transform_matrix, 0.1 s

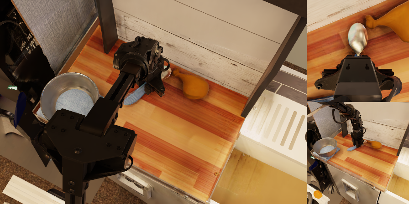R 368 63 14, 1 1 -100, -36 -93 -1, 19. Camera 74 -102 767, 33 17 -93, 45 -89 0
matrix: 0.932 -0.361 0.006 0.368 -0.361 -0.932 0.012 0.063 0.001 -0.014 -1.000 0.014; gripper: 0.019

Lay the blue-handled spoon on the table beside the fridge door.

matrix: 0.933 -0.359 0.011 0.368 -0.359 -0.933 0.013 0.062 0.005 -0.016 -1.000 0.025; gripper: 0.000
